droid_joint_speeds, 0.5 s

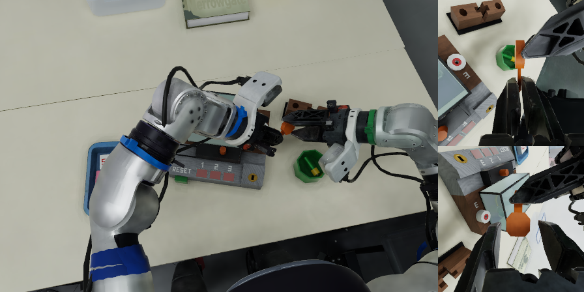R joints -27 -65 4 1 -5 -47 54, 298 -138 165, 43 73 -53, 34 41 84, 38. L joints -95 19 -54 39 -97 75 -11, 286 -106 156, -11 -69 -71, -75 -42 52, 2. Camera 104 41 686, 34 -8 -94, -23 -97 0

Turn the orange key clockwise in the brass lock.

[0.03, -0.22, 0.06, 0.12, 0.59, 0.08, 0.25, 0.53, 0.03, 0.04, -0.01, -0.08, 0.05, -0.06, -0.07, 1.00]
